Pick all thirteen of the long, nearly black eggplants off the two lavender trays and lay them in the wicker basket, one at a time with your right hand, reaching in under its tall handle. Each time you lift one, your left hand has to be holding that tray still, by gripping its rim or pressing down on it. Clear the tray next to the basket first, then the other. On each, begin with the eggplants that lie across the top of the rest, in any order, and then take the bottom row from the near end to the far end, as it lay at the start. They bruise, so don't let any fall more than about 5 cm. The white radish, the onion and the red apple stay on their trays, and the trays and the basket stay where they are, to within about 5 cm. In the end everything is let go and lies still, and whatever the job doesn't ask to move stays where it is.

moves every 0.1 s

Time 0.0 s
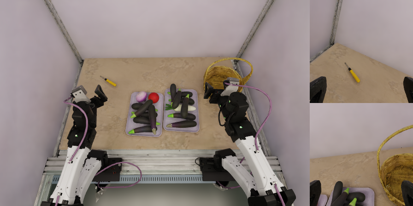C560 R568665370490520598598520506094 L422667363481513597591464523093

R499518499494504501467 L517512495495511503460
R497536497488508502467 L535524490489522505460
R491557492481514504479 L559536481483538509460
R487570487476518506500 L578544474479550513474
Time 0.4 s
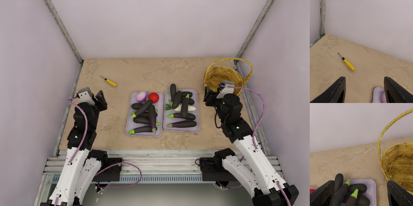C560 R564674368492530595597523501061 L431673361499523597595469508041

R480572485475517509500 L583542471481554517480
R477571485476516511500 L581538470484553519493
R471565487479514514500 L577533473488550521500
R465559488482511516500 L573527476492547522500
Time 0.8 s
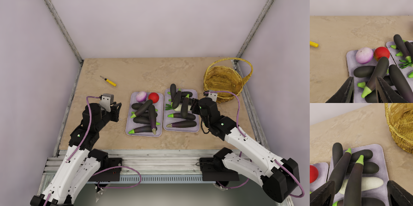C560 R552697364495554584595529487061 L455687353540544580592482464028

R465550492486508515500 L574520479498546522500
R466544495489506513500 L573513483504545521500
R479528502495503507500 L574513484508544520500
R488516507499501502500 L574513487510543519500
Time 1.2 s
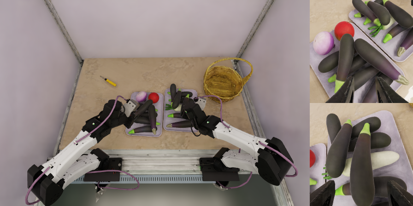C560 R543712362493566575592533479061 L476699347558563551568497427028

R495504508 L575514488513543519500
R497499506503500501500 L575514489515543517500
R498498504 L574518490518544516500
R499498503 L573524491519544515500
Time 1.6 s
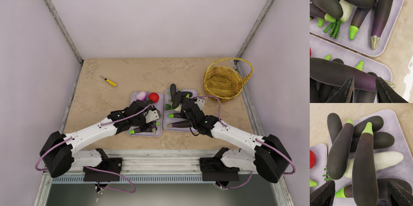C560 R542713363492565576592534480061 L498712341559576527529512405028

R499498502 L566528493519539511500
R499499502 L560528495518534507500
R500499501 L537524497510521503500
L520520498504510502500
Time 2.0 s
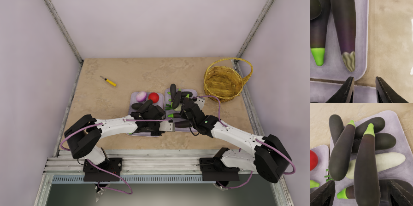C560 R542713363492564576591535480061 L511727337555582515496520402028

L510506502502503499500
L509497503502501497500
L507493504502501497500
L506494503502501497500
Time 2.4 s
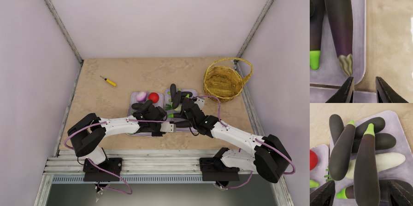C560 R542713363492564576592535481061 L512728337555582514495521402028

L505494503
L505494502
L505495502
L504496501
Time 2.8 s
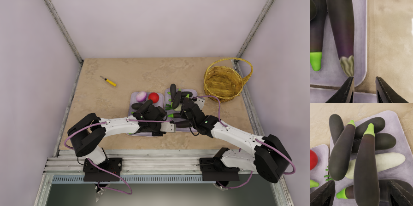C560 R542713363492564576592535481061 L512728338556582515495521402028

L503496501
L503496501
L502497501
L502497501
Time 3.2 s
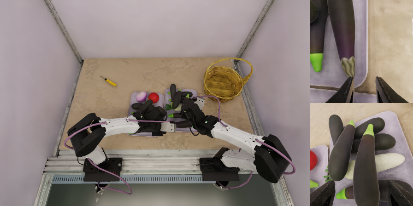C560 R542713364492564577592535480061 L513728338556581515494522403028

L502497500
L501498500
hold
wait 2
R496505508502500502500 L511506502501501497500
